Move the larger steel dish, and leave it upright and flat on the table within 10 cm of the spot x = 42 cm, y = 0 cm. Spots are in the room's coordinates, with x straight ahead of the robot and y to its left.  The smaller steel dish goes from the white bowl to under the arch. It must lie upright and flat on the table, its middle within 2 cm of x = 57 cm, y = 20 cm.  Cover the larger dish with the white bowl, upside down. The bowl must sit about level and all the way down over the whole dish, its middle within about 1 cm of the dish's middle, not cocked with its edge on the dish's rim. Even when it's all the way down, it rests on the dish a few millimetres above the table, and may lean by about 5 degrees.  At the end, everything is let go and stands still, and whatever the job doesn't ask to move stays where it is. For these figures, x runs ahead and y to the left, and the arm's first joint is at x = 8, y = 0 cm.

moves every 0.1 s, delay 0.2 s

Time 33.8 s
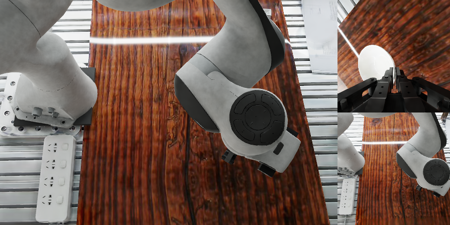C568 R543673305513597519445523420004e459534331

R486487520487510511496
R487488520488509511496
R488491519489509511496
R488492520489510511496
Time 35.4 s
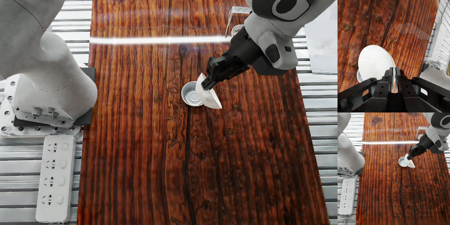C568 R525664334441577475429436470004e471538337

R496504508496510515496
R498505509497509516496
R499505509497510515496
R499503508497510515496
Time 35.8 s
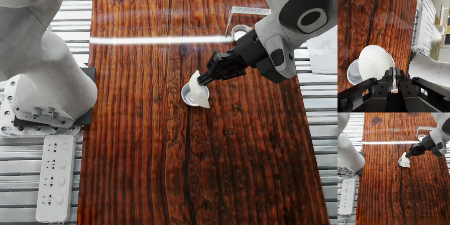C568 R523666337423561479441421485004e485547333

R498503507498510515496
R499504506499510516496
R499504506500509517496
R500503506500509517496
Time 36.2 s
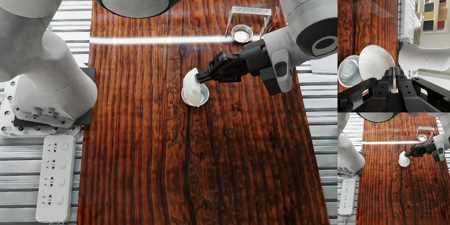C568 R521668340410541489459409496004e497559330

R501503506499505517496
R501503505500501518496
R501503505500500518496
R501503504500501516496
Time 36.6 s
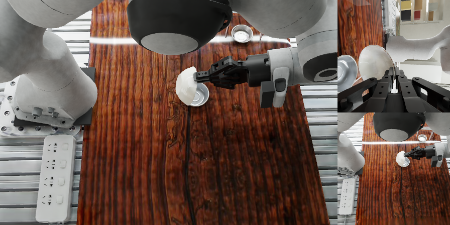C568 R520670342402517498483401500004e507574328

R501503502501501509496
R501504503
R501502504
R500500503
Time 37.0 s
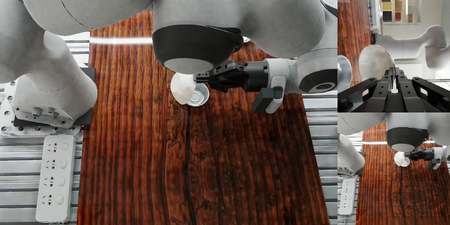C568 R520672343400499498501400500004e513587329

hold
hold
hold
hold
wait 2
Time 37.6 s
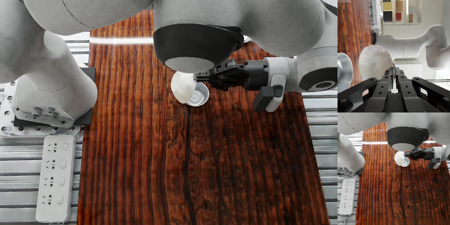C568 R520672343400499498501400500004e513587330

hold
R499509499
R498517497
R498519497
R500514498
R502507500
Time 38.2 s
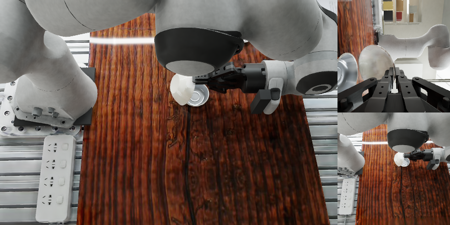C568 R519676343400499498501400499004e514589329

R502505500
R501503499499499500514
R501502499499500500511
R501501499500500499510
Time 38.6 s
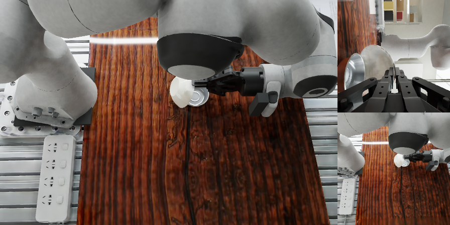C568 R520679343400499498501400500005e514592329

hold
hold
hold
hold
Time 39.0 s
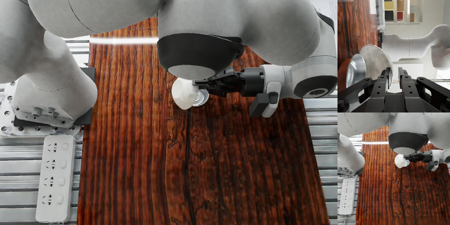C568 R520679343400500498500400500015e514592329

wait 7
R502500500500500499509
R503499500500500497509
R503499500500500493518
R501499500500500491511
R498500500500500487521
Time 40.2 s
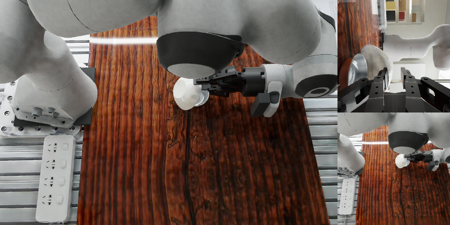C568 R521680343400503498497400500025e514589329

R497501500501500485513
R496502500501500482523
R495502500500500482516
R495504501500500481522
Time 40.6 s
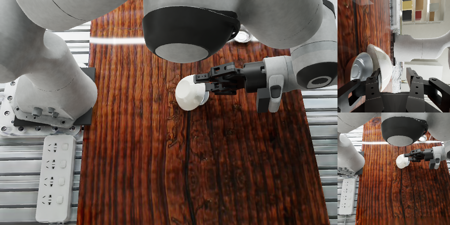C568 R521680343403523498477403499046e509577329

R494504501500500482514
R495505501501500481524
R494505500501500481517
R497506500500500482512
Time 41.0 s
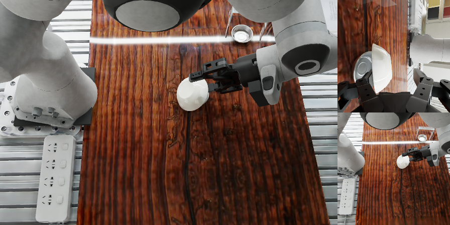C568 R520681343413549498451413499070e499561329

R500507501500500484500
R504508502501501487500
R505508501501501490500
R506507500500501494500
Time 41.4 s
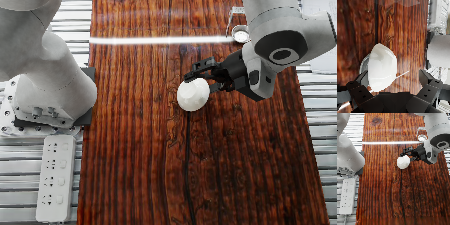C568 R520684343428569498431428498085e488549331

R506507501
R505506501500500499500
R505507501
R504506501
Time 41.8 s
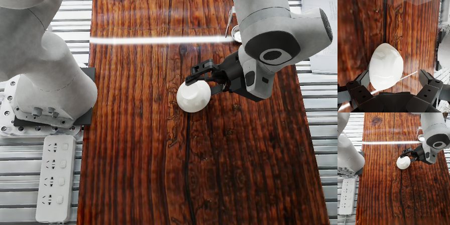C568 R522686343434575498425434498085e486548331

R503507501
R503506500
R502503500
hold
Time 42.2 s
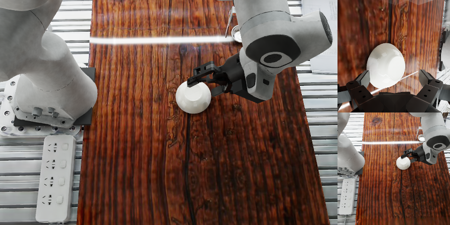C568 R523689343434575499425434498085e488549330

hold
hold
hold
R505500501
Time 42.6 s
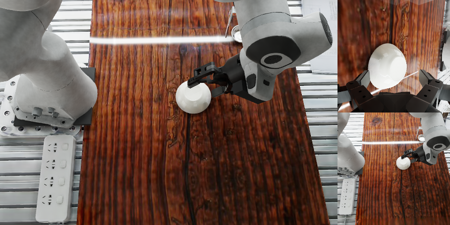C568 R523689343434575499425434498085e488550330

R509500501
R515496501
R517492500
R520475499
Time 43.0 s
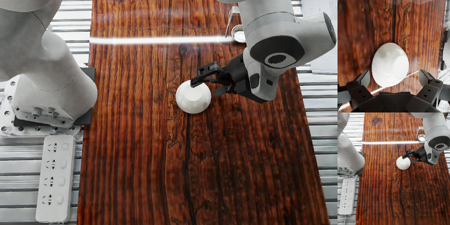C568 R526689343434575499425434498085e489550330

R521461500
R513470501
R503490502
R496507501
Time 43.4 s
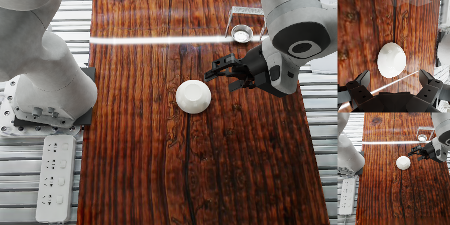C568 R534678343434576498424434499085e489550331

R499505500
R501498499
hold
R498501500
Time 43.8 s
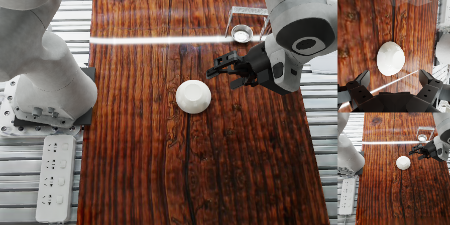C568 R534678343434575499425434499085e488549331

hold
hold
hold
hold
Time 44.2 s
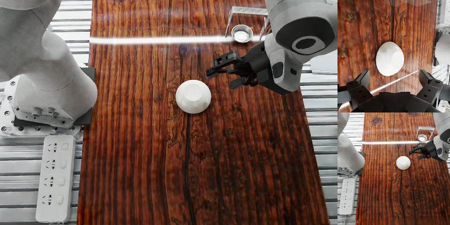C568 R534678343434575499425434498085e488549332

hold
hold
hold
hold
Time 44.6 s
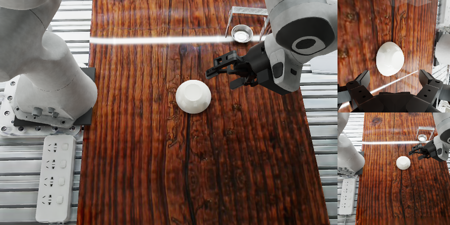C568 R534678343434575499425434498085e488549331

hold
hold
hold
hold
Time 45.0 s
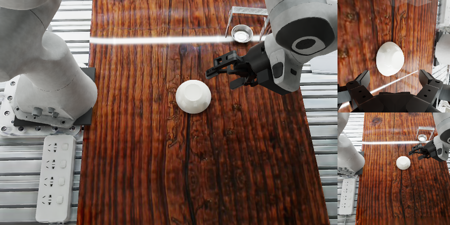C568 R534678343434575499425434498085e488549331

hold
hold
hold
hold
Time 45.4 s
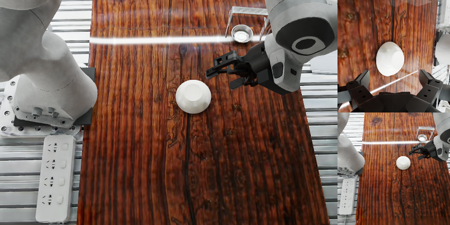C568 R534678343434575499425434498085e488549331

done
